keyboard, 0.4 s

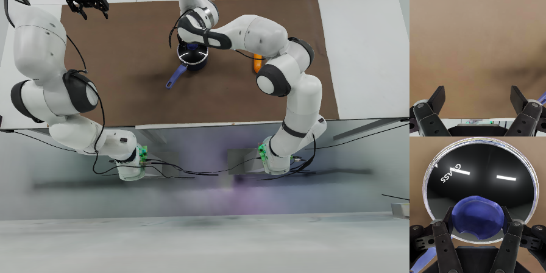R -63 1015 704, -3 100 -3, 98 3 19, 63. L -466 808 700, 2 100 -7, 100 -2 5, 87. Camera 1137, 0 98 21, 100 0 0

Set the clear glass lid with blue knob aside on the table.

R> r5 x40
